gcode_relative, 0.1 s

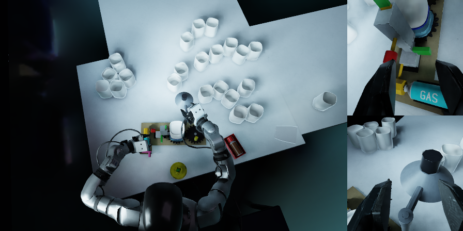R 442 -83 213, 76 55 -34, 59 -81 1, 49. L 308 99 129, 42 -70 -58, -89 -20 -40, 42. Camera 77 -22 1150, 33 0 -94, -1 -100 0

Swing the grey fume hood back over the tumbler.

T1 G91 G1 X2.9 Y-1.5 Z-1.6 A0.3 B0.1 C-1.1 S48.1
T2 G91 G1 X10.1 Y3.1 Z-0.7 A1.3 B-0.7 C-2.2 S41.9
